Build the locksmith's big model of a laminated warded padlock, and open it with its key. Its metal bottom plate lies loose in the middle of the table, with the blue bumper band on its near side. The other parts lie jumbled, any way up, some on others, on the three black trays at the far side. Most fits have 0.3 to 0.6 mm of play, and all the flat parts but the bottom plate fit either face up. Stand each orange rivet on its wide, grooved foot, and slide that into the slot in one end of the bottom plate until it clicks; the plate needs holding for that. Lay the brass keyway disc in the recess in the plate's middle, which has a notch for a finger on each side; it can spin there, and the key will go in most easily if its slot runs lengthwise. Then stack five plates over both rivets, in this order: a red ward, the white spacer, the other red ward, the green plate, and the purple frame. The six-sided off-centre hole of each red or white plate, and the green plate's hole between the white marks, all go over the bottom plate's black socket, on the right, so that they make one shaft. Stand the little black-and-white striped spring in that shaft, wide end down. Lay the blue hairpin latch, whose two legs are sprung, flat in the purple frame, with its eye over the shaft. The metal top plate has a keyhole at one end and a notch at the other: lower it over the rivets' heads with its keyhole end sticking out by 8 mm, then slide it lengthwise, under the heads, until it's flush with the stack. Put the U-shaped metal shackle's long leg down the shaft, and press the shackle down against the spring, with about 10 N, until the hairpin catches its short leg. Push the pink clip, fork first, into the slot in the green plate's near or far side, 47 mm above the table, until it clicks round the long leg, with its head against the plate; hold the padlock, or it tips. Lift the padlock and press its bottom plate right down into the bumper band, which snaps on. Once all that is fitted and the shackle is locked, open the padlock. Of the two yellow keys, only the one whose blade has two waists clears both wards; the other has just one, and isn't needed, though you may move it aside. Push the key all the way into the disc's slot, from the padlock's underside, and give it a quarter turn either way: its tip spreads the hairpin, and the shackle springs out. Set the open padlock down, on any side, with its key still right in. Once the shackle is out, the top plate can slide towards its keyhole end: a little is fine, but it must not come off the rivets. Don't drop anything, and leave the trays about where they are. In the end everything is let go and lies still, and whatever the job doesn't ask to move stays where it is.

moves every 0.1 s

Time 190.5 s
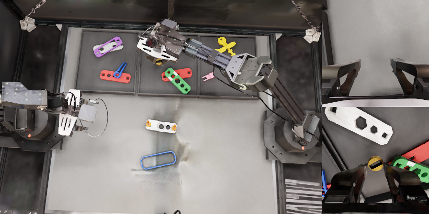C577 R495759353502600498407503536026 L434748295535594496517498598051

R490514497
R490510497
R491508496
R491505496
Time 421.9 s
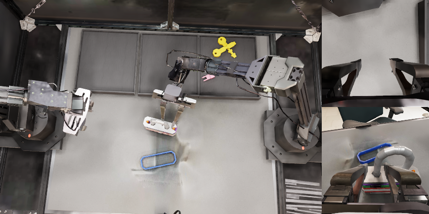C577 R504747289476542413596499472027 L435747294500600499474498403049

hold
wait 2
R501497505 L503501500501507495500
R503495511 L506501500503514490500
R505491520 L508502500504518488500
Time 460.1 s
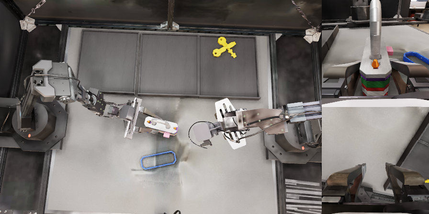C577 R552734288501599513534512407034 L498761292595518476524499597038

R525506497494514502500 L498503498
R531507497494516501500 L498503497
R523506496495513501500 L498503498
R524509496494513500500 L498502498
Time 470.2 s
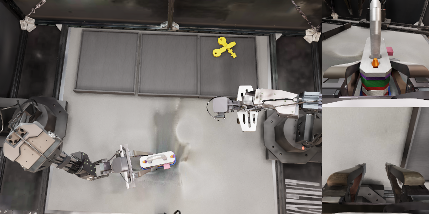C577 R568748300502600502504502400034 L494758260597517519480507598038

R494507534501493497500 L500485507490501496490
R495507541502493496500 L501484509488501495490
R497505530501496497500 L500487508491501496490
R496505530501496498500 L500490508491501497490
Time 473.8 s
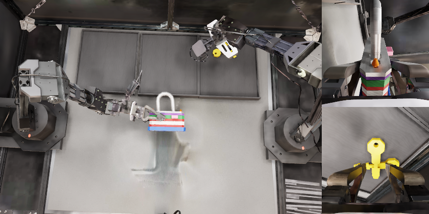C577 R561760370521597513550501413034 L502745294598505482497599510038

L503495508493502499490
L502495510493502499490
L502496510493501499490
L502497508496501499490
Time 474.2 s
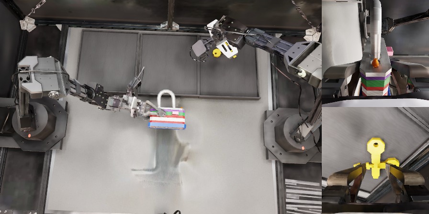C577 R561760370521597513550501413034 L502745297598503480497600501038

L502498504
L502498502
L502497501
L502498501
L502498501
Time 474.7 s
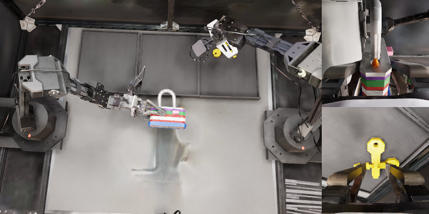C577 R561760370521597513550501413034 L503744297598503479497600500038

L501497501
hold
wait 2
R500505499
R501509500
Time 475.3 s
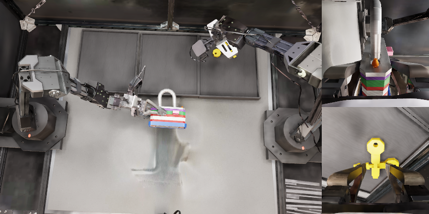C577 R560760370520597513550501413034 L503744297598502479498600500038

R502512499
R502513498
R504516497
R504517497
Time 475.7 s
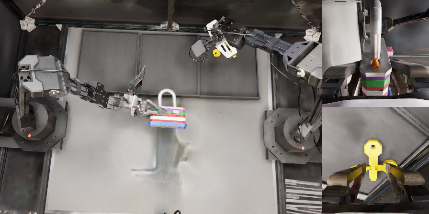C577 R560762371519597514550503414034 L503744297598502479498600500038

R504516496
R505516496
R504513496
R504512496
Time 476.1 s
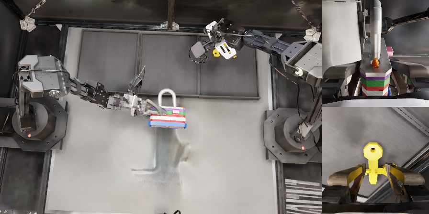C577 R560764371519597514550503414034 L503744297598502479498600500038

R505510497
R505509496
R505509496
R505509496
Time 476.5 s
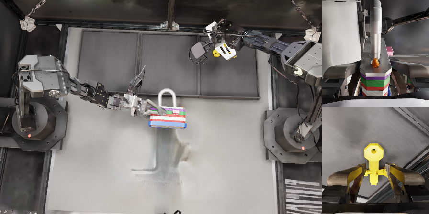C577 R560765370520597514550502414034 L503744297598502479498600500038

R504507498
R502504498
hold
hold
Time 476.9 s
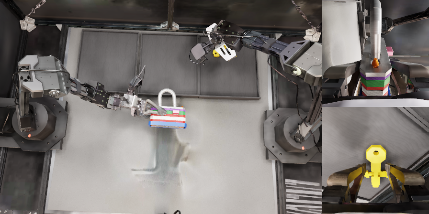C577 R561766370521597513550501413034 L503744297598502479498600500038

hold
hold
R500500500501500501466
R500500500501500501466
R499499500500500500480
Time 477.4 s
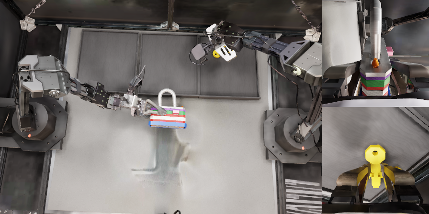C577 R561767369520597513550501413016 L503744297598502479498600500038

R500498501500500500485
R499498501500500500485
R499498501500500500485
R499498501
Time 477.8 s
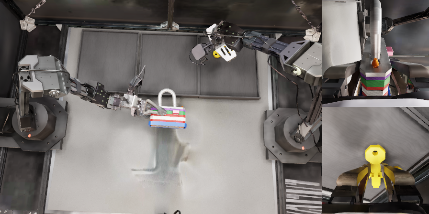C577 R561767369521597513550501413016 L503744297598502479498600500038

R499498502
R499499501
hold
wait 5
R500482498500500501490
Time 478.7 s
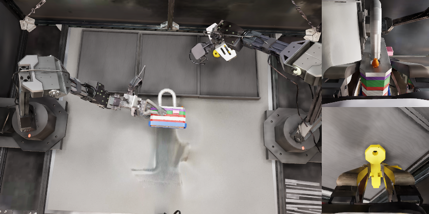C577 R561766369521597512550500413016 L503744297598502479498600500038

R502465496499500502490
R509465485499500504490
R516476475499500505490
R517489473498500504490
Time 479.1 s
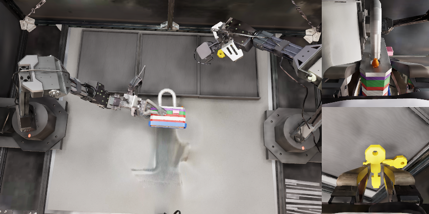C577 R564757364517598511550501413016 L503744297598502479498600500038

R519496470498500504490
R520500468498500504490
R519502470498500503490
R513511480498500502490
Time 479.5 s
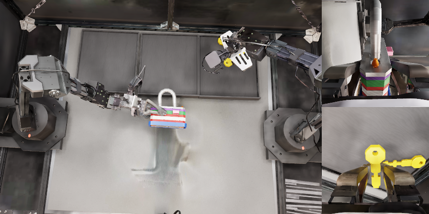C577 R569757355513599509550502413016 L503744297598502479498600500038

R509517488
R506518492499500501490
R506518493
R506517493498501500490
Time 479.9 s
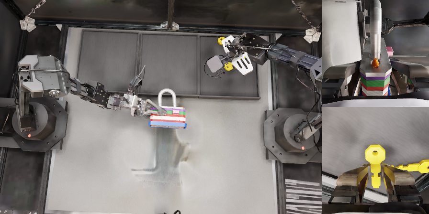C577 R570761353510599509550503413016 L503744297598502479498600500038

R505516493
R505514494
R504514495
R504514495
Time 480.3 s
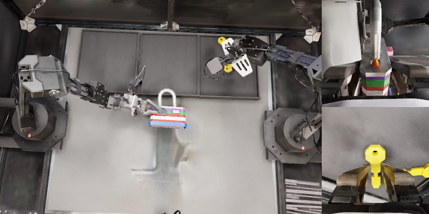C577 R570765352510599509550503413016 L503744297598502479498600500038

R504512495
R504510495
R504508496
R505507496
